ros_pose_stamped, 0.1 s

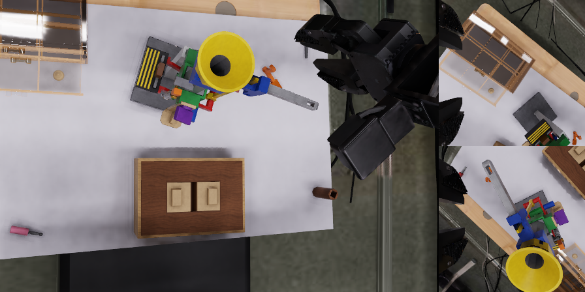R 440 -92 387, 32 15 -94, 62 72 33, 33. L 480 358 326, 15 -32 -94, -82 -57 7, 65. Camera 292 202 876, 4 -30 -95, -1 -95 30
right_pose: {position: {x: 0.4396, y: -0.0917, z: 0.3867}, orientation: {x: 0.355, y: 0.918, z: 0.129, w: 0.126}}
right_gripper: {position: 0.0333}
left_pose: {position: {x: 0.4797, y: 0.3584, z: 0.3258}, orientation: {x: 0.876, y: -0.449, z: 0.140, w: 0.112}}
left_gripper: {position: 0.0653}

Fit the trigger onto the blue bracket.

right_pose: {position: {x: 0.4420, y: -0.1162, z: 0.3641}, orientation: {x: 0.391, y: 0.902, z: 0.158, w: 0.091}}
right_gripper: {position: 0.0320}
left_gripper: {position: 0.0650}
